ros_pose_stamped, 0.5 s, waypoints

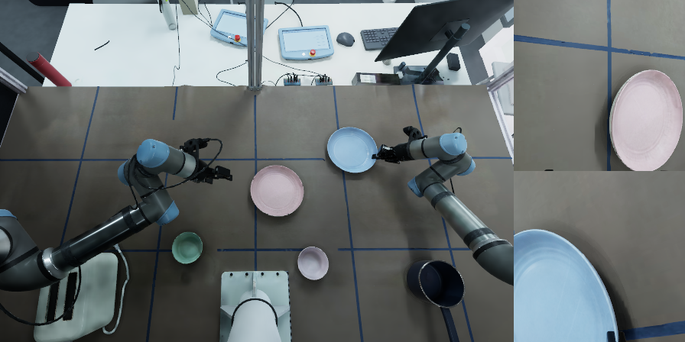R 597 -540 27, 18 48 -86, -31 -80 -51, 4. L 451 122 179, -1 -52 -86, -1 -86 52, 88. Camera 192 -5 1068, 31 0 -95, -1 -100 0
right_pose: {position: {x: 0.5974, y: -0.5400, z: 0.0275}, orientation: {x: -0.948, y: 0.177, z: -0.049, w: 0.260}}
right_gripper: {position: 0.0042}
left_pose: {position: {x: 0.4506, y: 0.1225, z: 0.1795}, orientation: {x: 0.963, y: -0.007, z: -0.002, w: 0.268}}
left_gripper: {position: 0.0877}

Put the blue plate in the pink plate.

right_pose: {position: {x: 0.5904, y: -0.5241, z: 0.0817}, orientation: {x: -0.955, y: 0.132, z: -0.035, w: 0.265}}
right_gripper: {position: 0.0002}
left_pose: {position: {x: 0.4505, y: 0.1225, z: 0.1792}, orientation: {x: 0.963, y: -0.006, z: 0.000, w: 0.268}}
left_gripper: {position: 0.0882}
